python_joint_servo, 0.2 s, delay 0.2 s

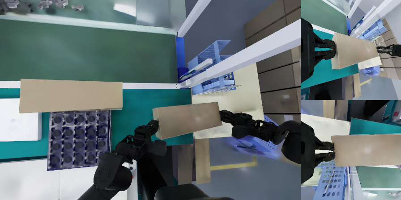R joints 12 -107 35 -134 -13 19 9, 288 -346 187, 31 21 -93, 94 10 34, 0. L joints 24 41 -31 -141 -31 32 -40, 249 22 179, 33 -64 -70, -93 -12 -34, 0. Camera 303 194 875, 10 -20 -98, -3 -98 19
right.servo_j([0.213, -1.875, 0.612, -2.346, -0.232, 0.336, 0.160])
right.gripper.move(0.000)
left.servo_j([0.421, 0.715, -0.537, -2.455, -0.545, 0.559, -0.699])
left.gripper.move(0.000)

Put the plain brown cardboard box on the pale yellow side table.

right.servo_j([0.177, -1.972, 0.730, -2.253, -0.264, 0.110, 0.085])
left.servo_j([0.277, 0.576, -0.726, -2.427, -0.655, 0.626, -0.770])
